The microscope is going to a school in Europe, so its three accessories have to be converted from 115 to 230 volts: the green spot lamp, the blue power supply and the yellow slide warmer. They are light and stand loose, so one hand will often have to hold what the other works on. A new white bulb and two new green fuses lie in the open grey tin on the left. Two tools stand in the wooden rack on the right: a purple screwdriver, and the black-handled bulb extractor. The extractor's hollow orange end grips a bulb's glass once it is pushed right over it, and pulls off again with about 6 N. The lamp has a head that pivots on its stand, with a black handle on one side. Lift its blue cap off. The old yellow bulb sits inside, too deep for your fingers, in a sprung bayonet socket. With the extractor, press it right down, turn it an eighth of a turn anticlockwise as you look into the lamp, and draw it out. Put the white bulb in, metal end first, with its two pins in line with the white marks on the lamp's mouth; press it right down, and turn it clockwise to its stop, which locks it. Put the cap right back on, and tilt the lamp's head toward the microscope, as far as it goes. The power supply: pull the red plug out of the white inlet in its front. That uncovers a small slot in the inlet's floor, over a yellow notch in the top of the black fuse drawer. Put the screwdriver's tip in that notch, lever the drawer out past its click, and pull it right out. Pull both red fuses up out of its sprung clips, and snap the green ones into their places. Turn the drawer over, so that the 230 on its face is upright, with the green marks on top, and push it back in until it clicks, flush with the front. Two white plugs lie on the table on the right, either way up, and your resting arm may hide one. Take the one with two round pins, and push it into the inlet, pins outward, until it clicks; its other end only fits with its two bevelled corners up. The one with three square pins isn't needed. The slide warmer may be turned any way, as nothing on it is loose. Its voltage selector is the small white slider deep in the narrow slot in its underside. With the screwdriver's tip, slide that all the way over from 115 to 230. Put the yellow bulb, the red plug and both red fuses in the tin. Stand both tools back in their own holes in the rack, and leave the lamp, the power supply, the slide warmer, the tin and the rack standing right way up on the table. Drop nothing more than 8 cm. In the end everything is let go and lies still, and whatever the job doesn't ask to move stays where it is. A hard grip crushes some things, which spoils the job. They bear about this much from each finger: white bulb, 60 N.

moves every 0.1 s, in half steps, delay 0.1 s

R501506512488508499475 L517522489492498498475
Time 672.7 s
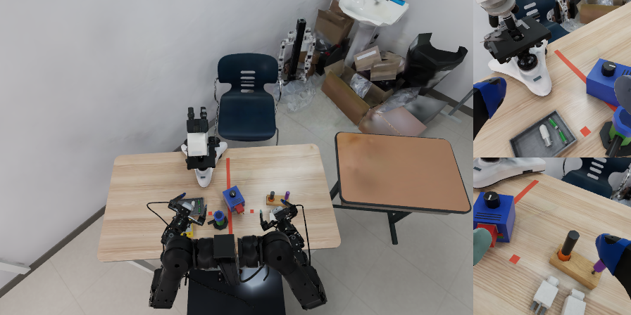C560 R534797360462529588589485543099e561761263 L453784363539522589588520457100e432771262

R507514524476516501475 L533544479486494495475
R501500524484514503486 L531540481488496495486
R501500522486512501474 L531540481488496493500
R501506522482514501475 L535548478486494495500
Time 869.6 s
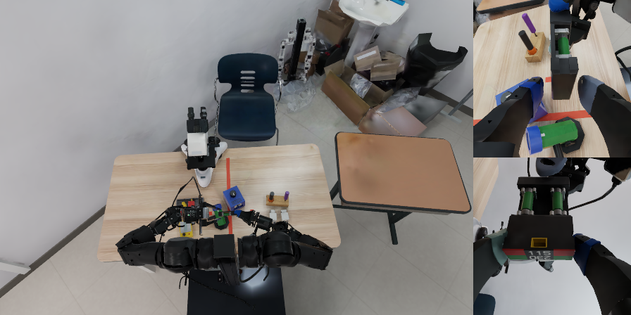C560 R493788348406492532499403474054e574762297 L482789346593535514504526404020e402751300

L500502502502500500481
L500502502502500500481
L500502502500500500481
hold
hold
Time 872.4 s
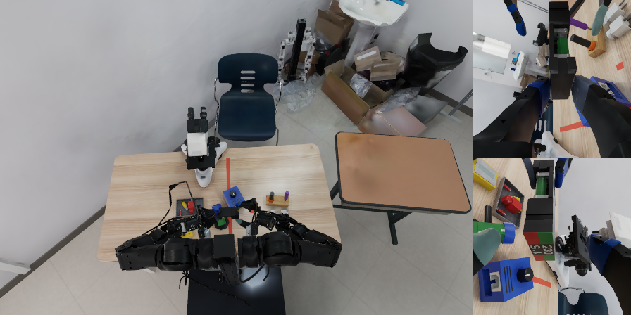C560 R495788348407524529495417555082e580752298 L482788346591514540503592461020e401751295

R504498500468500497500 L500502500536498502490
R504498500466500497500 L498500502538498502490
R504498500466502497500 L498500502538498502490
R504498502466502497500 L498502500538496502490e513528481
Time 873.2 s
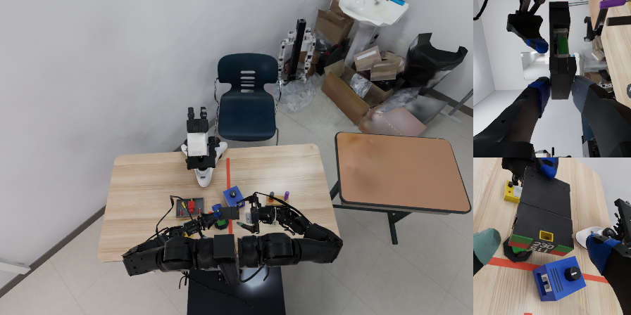C560 R496788347409539513494455589082e580751302 L482787346591493542500599517020e407760290

R504502502466502497500 L496500504520496499490
R504500502466502497500 L492504506504494498490
R504502502480500497500e501490518 L496504500e511508484
R502502504e503488514 Le511508486
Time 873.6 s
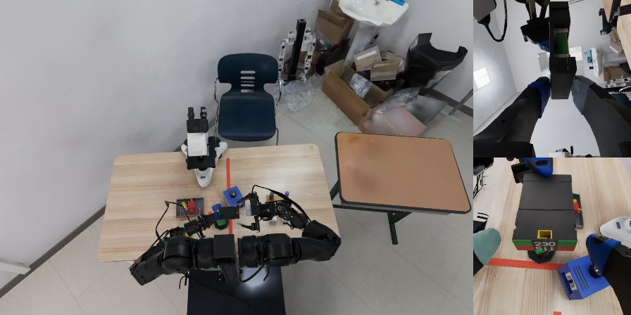C560 R496787347409542506495475597082e579752304 L482787346590489542500597526020e412766284

R504506500
R504504502
R504504502
R504502502
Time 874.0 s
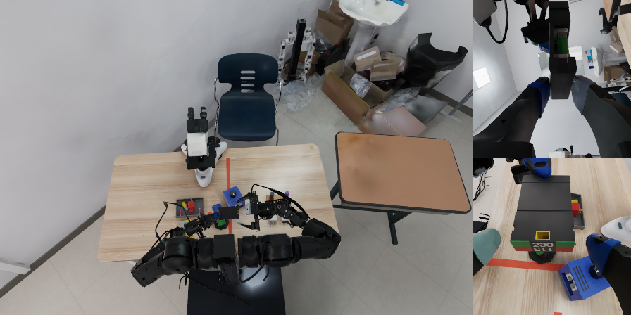C560 R496787347410542505494475597082e580751305 L482787346590489542500597526020e412767283

R504502502
hold
hold
hold
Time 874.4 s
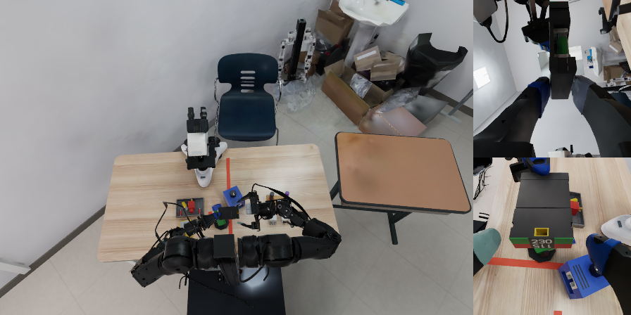C560 R496788347410543505494476597082e580751305 L482787346590489543500597526020e412767283

hold
R494502500502500498500
R488504501504502498500
R484502499504502498500
R482500495e499492514
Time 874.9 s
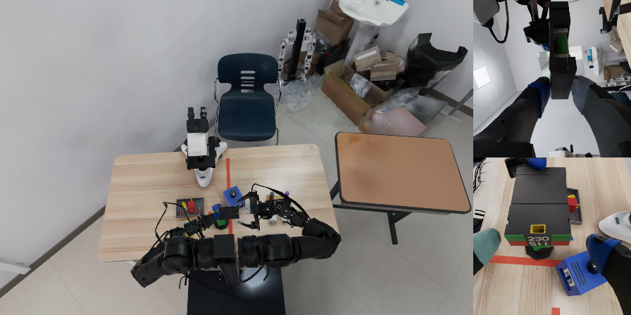C560 R496789348411545508496474596082e580751306 L482787346590489543500597526020e413767283

R488498495e503486516
R494500496502498498500
R496498496502498498460
R496496496500498500460
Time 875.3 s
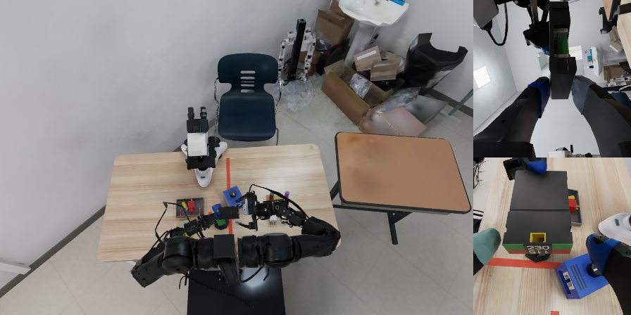C560 R494789348411545508495473596068e580750308 L482787346590489543500597526020e413767283

R496498498500500500460
R498498498500500500460
R498498498500500500460
R498498498500500502460
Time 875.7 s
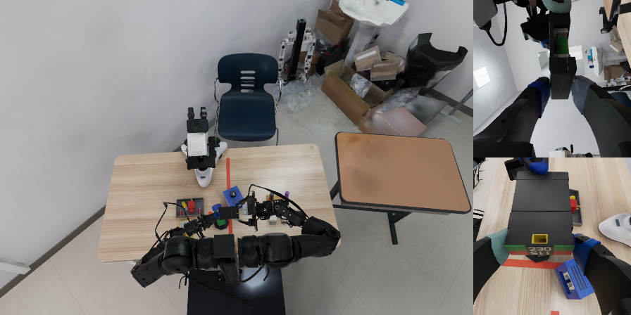C560 R494789348411545508495473596054e580750308 L482787346590488543500597526020e413767283

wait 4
L500500500500500500523
L500500500500500500523
L500500500500500500518
hold
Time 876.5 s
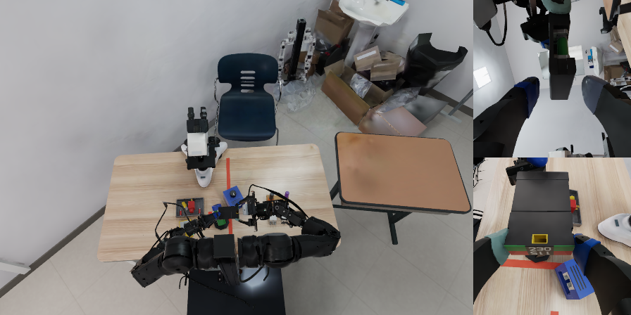C560 R494789348411545508495473596054e580750308 L482787346590488543500597526042e413767282

hold
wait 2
L473504487
L447508472498500500500
L457510482
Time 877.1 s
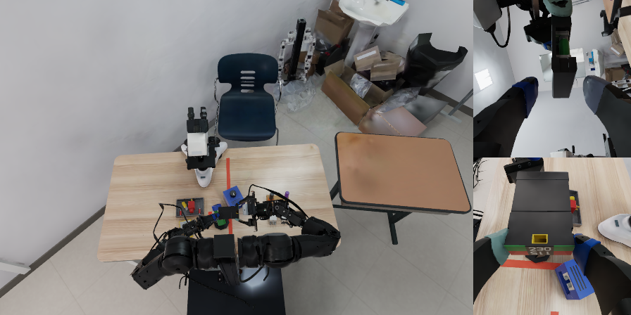C560 R494789348411544508495473596054e580750307 L477788343591488541501597526042e414767279

R506526500496514502490 L470512499488492499500
R514552503494530504490e505496484 L476514505478492499500e511502480
R520566499490536502490e505500482 L489516516470490499500e519510481
R522566499488536501490 L505510528466486493500
